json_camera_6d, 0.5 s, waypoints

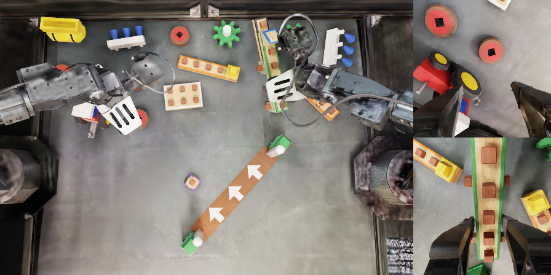R 167 -124 798, -27 -15 95, 93 -28 22, 31. L -195 -58 767, -1 14 99, 60 79 -11, 64. Camera 861, -1 -12 -99
{"right": {"position": [0.167, -0.124, 0.798], "rotation": [-0.232, -0.949, -0.213, 0.934, -0.279, 0.222], "gripper": 0.031}, "left": {"position": [-0.195, -0.058, 0.767], "rotation": [0.798, -0.596, 0.090, 0.603, 0.791, -0.107], "gripper": 0.064}}

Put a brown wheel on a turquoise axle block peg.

{"right": {"position": [0.103, -0.141, 0.769], "rotation": [-0.003, -0.939, -0.345, 0.833, -0.193, 0.518], "gripper": 0.000}, "left": {"position": [-0.179, -0.151, 0.826], "rotation": [0.575, -0.812, 0.096, 0.818, 0.569, -0.086], "gripper": 0.065}}
